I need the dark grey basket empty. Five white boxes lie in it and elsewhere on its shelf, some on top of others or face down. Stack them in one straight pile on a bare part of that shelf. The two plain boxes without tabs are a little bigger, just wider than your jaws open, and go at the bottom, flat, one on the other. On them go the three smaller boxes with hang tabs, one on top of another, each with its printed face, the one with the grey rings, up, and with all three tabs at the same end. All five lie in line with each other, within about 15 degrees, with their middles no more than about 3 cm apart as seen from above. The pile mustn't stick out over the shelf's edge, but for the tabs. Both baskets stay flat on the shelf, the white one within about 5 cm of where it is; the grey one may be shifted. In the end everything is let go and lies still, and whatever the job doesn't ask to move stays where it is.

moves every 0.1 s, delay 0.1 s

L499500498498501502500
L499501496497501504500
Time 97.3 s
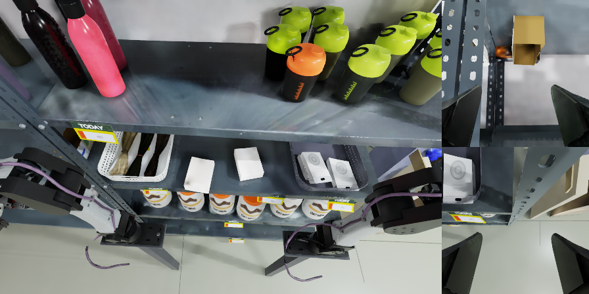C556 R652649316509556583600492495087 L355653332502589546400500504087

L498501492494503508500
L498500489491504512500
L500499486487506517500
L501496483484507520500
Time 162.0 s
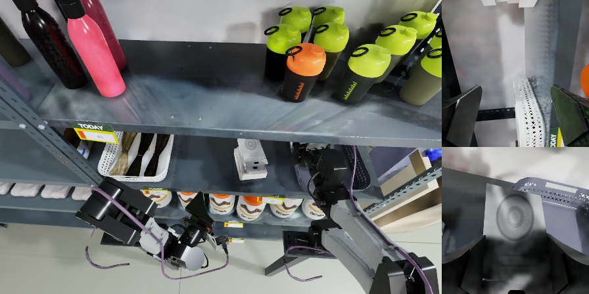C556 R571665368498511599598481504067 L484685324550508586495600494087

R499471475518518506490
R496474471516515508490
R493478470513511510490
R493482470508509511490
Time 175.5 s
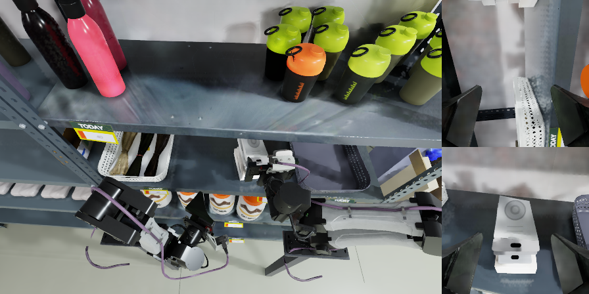C556 R532649346489498599599501511086 L484685324550508586495600494087

done
